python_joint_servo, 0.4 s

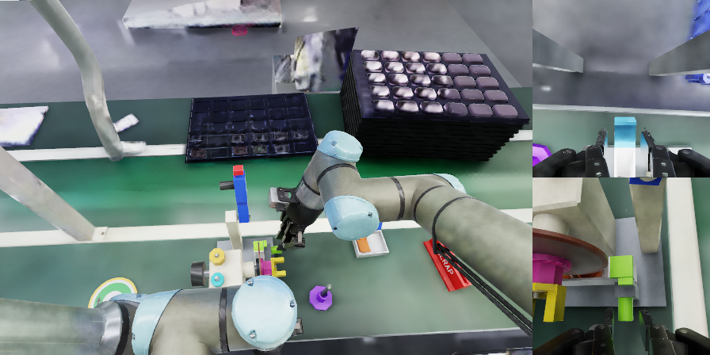R joints 92 -90 128 -116 -70 89, 346 -27 93, -21 34 -92, 98 4 -20, 29. L joints 2 -120 146 -116 -90 -90, 142 24 107, 0 0 -100, -4 100 0, 38. Camera 86 26 770, 56 -3 -83, -5 -100 0
right.servo_j([1.598, -1.567, 2.230, -2.020, -1.229, 1.562])
right.gripper.move(0.029)
left.servo_j([0.027, -2.102, 2.546, -2.033, -1.569, -1.567])
left.gripper.move(0.038)

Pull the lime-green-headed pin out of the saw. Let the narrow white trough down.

right.servo_j([1.621, -1.516, 2.273, -2.121, -1.224, 1.586])
right.gripper.move(0.028)
left.servo_j([0.027, -2.049, 2.600, -2.139, -1.569, -1.567])
left.gripper.move(0.033)
